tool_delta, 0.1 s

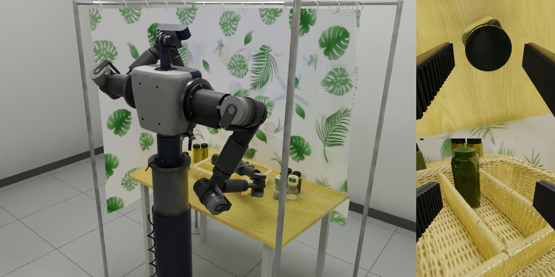R 123 813 1830, -33 22 92, 94 0 34, 73. L -133 801 1997, -7 100 -5, -76 -9 -64, 58. Camera 928, 0 34 94, 100 0 0

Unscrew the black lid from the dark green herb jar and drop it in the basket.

R500500500500500500501 L501501514500500500498
